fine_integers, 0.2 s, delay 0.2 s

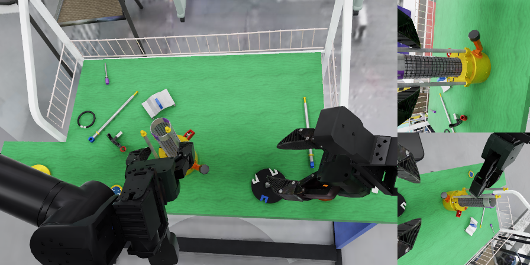R 377 -204 224, 22 73 -65, 96 -28 0, 57. L 419 12 179, 70 13 -70, -19 98 0, 61. Camera 160 -200 874, 38 19 -91, 10 -98 -16
37710,-20390,22429,-19795,-14793,-9155,5695,41911,1154,17923,-2203,23332,907,6148

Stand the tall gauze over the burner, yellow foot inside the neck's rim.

37736,-20388,22447,-19782,-14807,-9151,5750,41837,1156,17147,-2211,23346,908,2084
